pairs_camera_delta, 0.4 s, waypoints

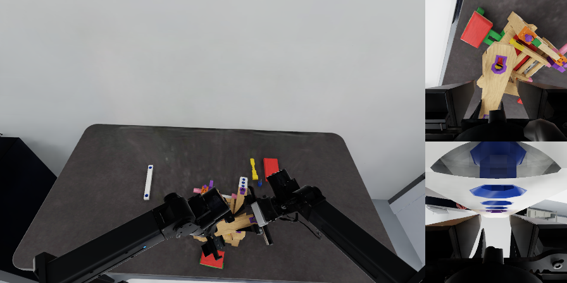R 76 251 683, -81 48 34, 23 79 -56, 38. L -4 257 651, 26 44 86, -41 -75 51, 58. Camera 886, 2 -66 -75

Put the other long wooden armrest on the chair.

R: position x=-10 y=+7 z=-11 rotation rx=-0.7 ry=-3.0 rz=-3.2 grip=-38 | L: position x=+16 y=+4 z=-5 rotation rx=-0.1 ry=+3.2 rz=+3.0 grip=+1
